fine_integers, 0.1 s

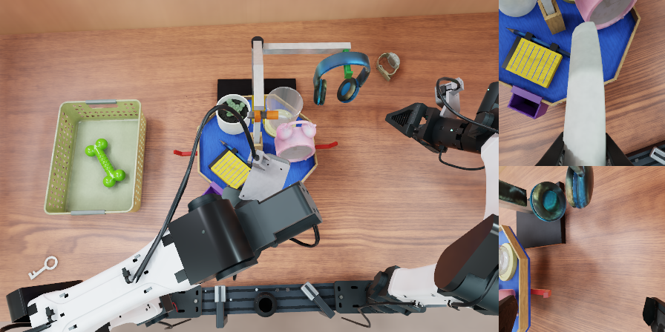R 355 -298 183, 50 54 -68, -7 -75 -65, 84. L 167 21 295, 46 -14 -87, -36 -93 -3, 21. Camera 33 31 895, 32 0 -95, -2 -100 -1
35492,-29809,18271,-23743,3243,-6009,8375,16721,2052,29465,29342,-5570,7681,2099

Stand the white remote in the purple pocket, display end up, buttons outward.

39227,-31618,16634,-25591,890,-7011,8422,17294,2128,29151,28981,-11475,8151,0
